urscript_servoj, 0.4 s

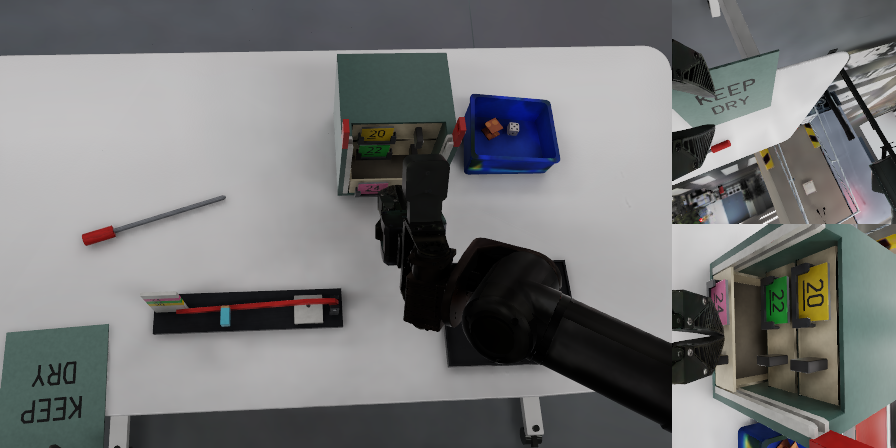R joints -46 -39 74 -98 -84 11 -56, 558 -115 45, 76 2 -65, 3 -100 0, 0. L joints 35 39 -57 -115 99 -89 -12, 201 320 48, 89 40 -24, 38 -31 87, 27. Camera 174 11 858, 38 -4 -92, -2 -100 4
servoj([-0.8016, -0.6788, 1.2977, -1.7186, -1.4692, 0.1929, -0.9817]) # right
rq_move(255) # right
servoj([0.6057, 0.6881, -0.9924, -2.0119, 1.7267, -1.5560, -0.2021]) # left
rq_move(183) # left

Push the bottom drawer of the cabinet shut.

servoj([-0.8178, -0.6167, 1.2400, -1.6063, -1.4549, 0.2512, -0.9281]) # right
servoj([0.7433, 0.2877, -0.6352, -1.9035, 2.0339, -1.2711, -0.7502]) # left
rq_move(187) # left
